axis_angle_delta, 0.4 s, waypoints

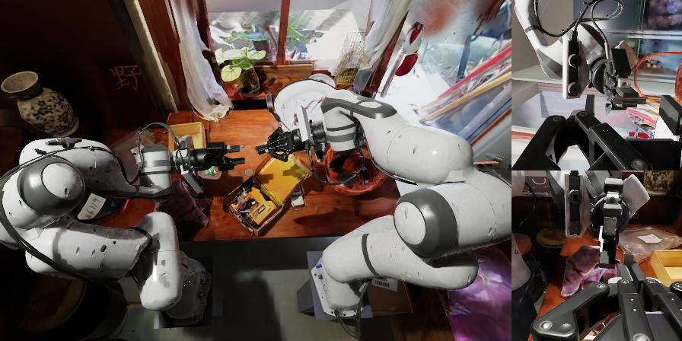R 352 -15 323, -4 95 -31, 100 4 1, 8. L 334 55 322, -5 -98 19, -3 -19 -98, 70. Camera -181 28 1105, 50 -2 -87, -5 -100 0

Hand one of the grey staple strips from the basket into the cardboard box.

right position: 0.0 1.2 0.9; rotation: 0.80 0.15 -0.58 5.0; gripper: 0.0
left position: 1.7 -2.5 0.8; rotation: -0.41 -0.37 0.83 3.1
